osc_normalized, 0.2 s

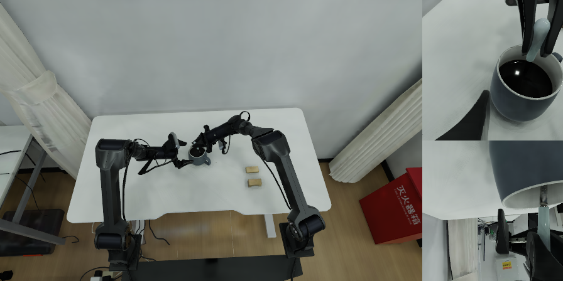R 420 48 132, -8 83 -55, -100 -4 8, 11. L 399 88 99, 23 -83 -51, -96 -29 3, 99. Camera -144 -4 1079, 52 -2 -85, -6 -100 -1

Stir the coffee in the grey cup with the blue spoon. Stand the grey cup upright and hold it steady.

[-0.013, 0.042, -0.019, -0.096, -0.020, 0.018, 1.00, -0.046, 0.115, 0.047, 0.027, 0.012, 0.043, -1.00]
